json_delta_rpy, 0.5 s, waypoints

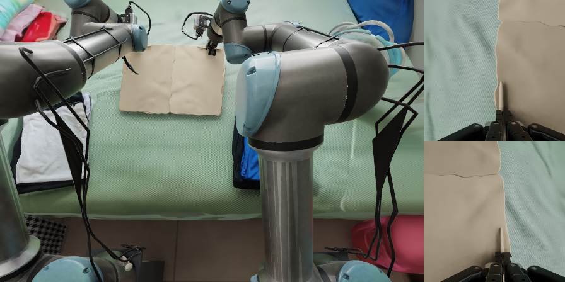R 815 28 125, 39 28 -88, 92 -13 37, 5. L 832 320 124, 37 -22 -90, -93 -2 -37, 5. Camera 60 -10 802, 44 3 -90, 1 -100 -3

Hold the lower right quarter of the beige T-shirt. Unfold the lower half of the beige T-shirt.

{"right": {"position": {"x": -20.2, "y": 3.6, "z": 42.9}, "rotation": {"roll": -0.7, "pitch": -9.2, "yaw": 0.5}, "grip": 0.00}, "left": {"position": {"x": -20.6, "y": 0.9, "z": 40.2}, "rotation": {"roll": -0.7, "pitch": -9.0, "yaw": 0.0}, "grip": 0.00}}
